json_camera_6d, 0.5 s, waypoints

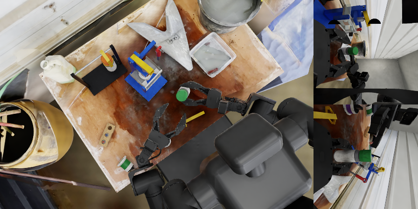R 109 -57 1097, -94 -21 28, 14 -96 -24, 50. L 81 19 1012, 52 -84 16, 86 52 -6, 75. Camera 1210, 0 -12 -99
{"right": {"position": [0.109, -0.057, 1.097], "rotation": [-0.314, 0.184, -0.931, 0.141, -0.961, -0.238], "gripper": 0.050}, "left": {"position": [0.081, 0.019, 1.012], "rotation": [0.032, -0.165, -0.986, 0.855, 0.515, -0.058], "gripper": 0.075}}

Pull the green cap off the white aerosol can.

{"right": {"position": [0.105, -0.037, 1.098], "rotation": [-0.275, 0.132, -0.952, 0.109, -0.980, -0.168], "gripper": 0.008}, "left": {"position": [0.081, 0.019, 1.013], "rotation": [0.033, -0.165, -0.986, 0.854, 0.517, -0.058], "gripper": 0.075}}
